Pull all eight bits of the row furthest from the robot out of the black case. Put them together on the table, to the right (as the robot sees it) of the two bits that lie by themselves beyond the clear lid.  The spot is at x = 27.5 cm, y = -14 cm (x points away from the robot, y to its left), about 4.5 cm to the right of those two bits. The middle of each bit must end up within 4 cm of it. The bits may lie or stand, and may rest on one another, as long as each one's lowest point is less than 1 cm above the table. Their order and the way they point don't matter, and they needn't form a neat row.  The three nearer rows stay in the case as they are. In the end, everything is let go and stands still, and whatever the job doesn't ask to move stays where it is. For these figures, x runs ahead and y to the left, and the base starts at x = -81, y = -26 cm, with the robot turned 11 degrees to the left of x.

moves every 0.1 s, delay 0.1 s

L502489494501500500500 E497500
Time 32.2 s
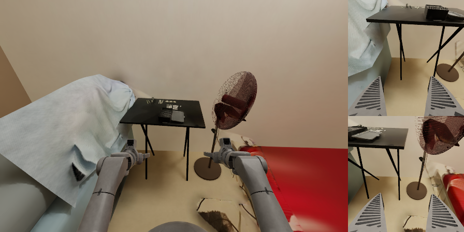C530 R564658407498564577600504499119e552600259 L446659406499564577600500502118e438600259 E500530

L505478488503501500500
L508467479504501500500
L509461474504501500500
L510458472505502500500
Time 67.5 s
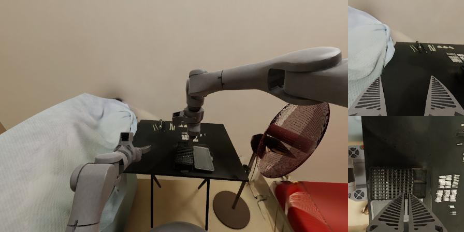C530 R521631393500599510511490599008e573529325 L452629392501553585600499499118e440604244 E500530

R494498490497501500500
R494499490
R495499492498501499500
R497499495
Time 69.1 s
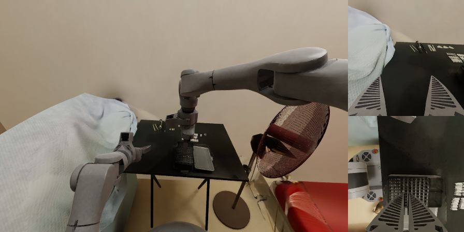C530 R514632383499600501512499599008e568530325 L452629392501553585600499499118e440604244 E500530

R499503496
R498503496499501500500
R499502496
R499502496499501499500
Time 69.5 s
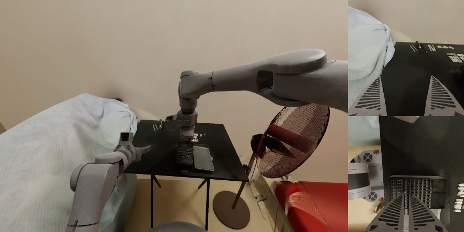C530 R513633382499600500512500599008e568530325 L452629392501553585600499499118e440604244 E500530

R500501497e496496500
hold
R502498503
R502499503
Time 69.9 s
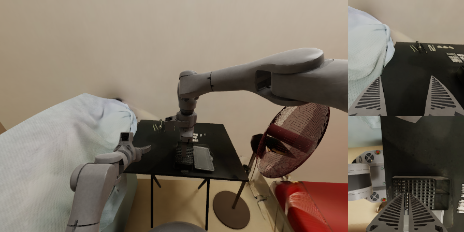C530 R513633381499600499513501599008e567530325 L452629392501553585600499499118e440604244 E500530

R502500502
R502500501
R502500501
R503500501
R503501502
R503503502
R503504502
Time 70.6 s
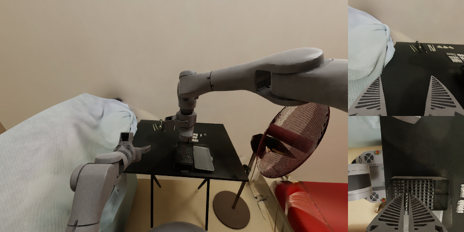C530 R513633381499600499513501599008e567530325 L452629392501553585600499499118e440604244 E500530

R503506501
R503506501
R503506501
R503505502
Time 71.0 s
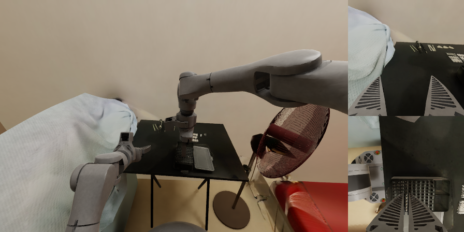C530 R513635381499600499513501599008e566531325 L452629392501553585600499499118e440604244 E500530

R504505502
R504504502
R504504502
R504503503
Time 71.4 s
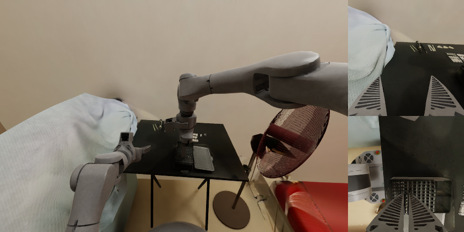C530 R512636381499600498513502599008e566531325 L452629392501553585600499499118e440604244 E500530

R504503503
R503502502
R503501502
R504501502
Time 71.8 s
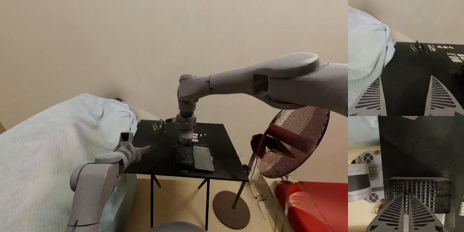C530 R512636381499600499513502599008e566532325 L452629392501553585600499499118e440604244 E500530

R504501502
R504501502
R504501502
R504501502
R502501501
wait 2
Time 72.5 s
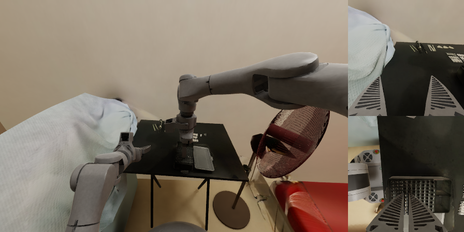C530 R513637382500600499513501599008e566532325 L452629392501553585600499499118e440604244 E500530

hold
hold
R501500499
R501500498
R501500498500500500492
R501499499499501500492
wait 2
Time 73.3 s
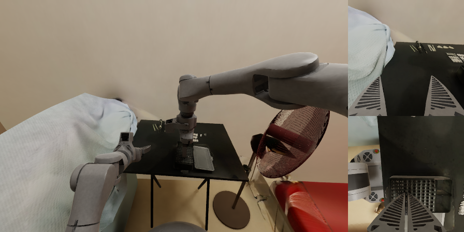C530 R513637382500600499513501599002e566532325 L452629392501553585600499499118e440604244 E500530

hold
R499495499
R499491500
R499483500
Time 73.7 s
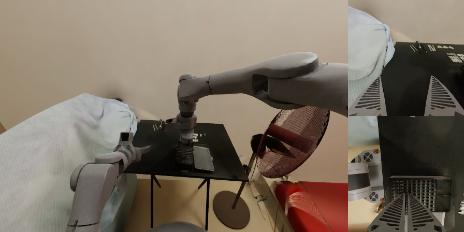C530 R513636382500600498513502599002e566531325 L452629392501553585600499499118e440604244 E500530

R499479500
R503475505502500500499
R507474510503500500499
R509483512503500500499
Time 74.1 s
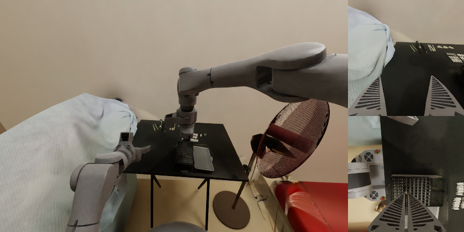C530 R514629383500600500512500599002e567527325 L452629392501553585600499499118e440604244 E500530

R509492513504500500499
R509498513504499500499
R509498514504499500499
R509499514504500500499
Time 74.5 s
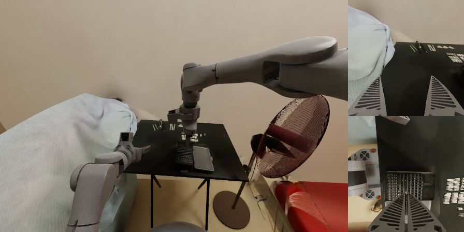C530 R518626388500600505512495599002e570525325 L452629392501553585600499499118e440604244 E500530

R510499514504500500499
R510499513504499500499
R508500511503499500499
R508500511503499500499
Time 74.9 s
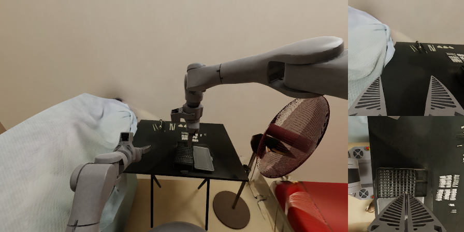C530 R521626392500600509511491599002e573525325 L452629392501553585600499499118e440604244 E500530

R509501513504500500499
R510502513504500500499
R509502512504499500499
R509502512504499500499
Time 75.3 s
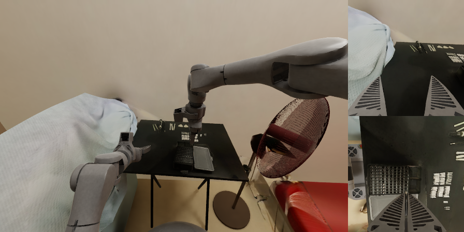C530 R524626397501599514511486598002e575525325 L452629392501553585600499499118e440604244 E500530

R509503511503499500499
R509503511503499500499
R508502510
R508503510503500500499
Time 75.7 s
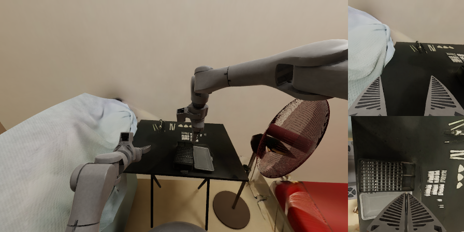C530 R527627402501598519509481598002e578526324 L452629392501553585600499499118e440604244 E500530

R509503512504500500499
R510503512504500500499
R509502512503499500499
R509503511503499500499
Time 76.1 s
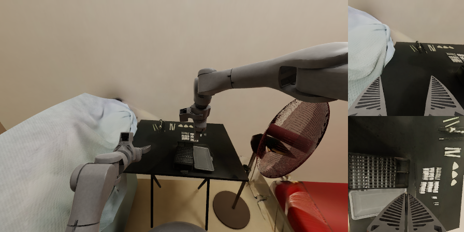C530 R531628406501597524509476597002e580527324 L452629392501553585600499499118e440604244 E500530

R509503512504499500499
R510503512504500500499
R508503509
R508503510503499500499
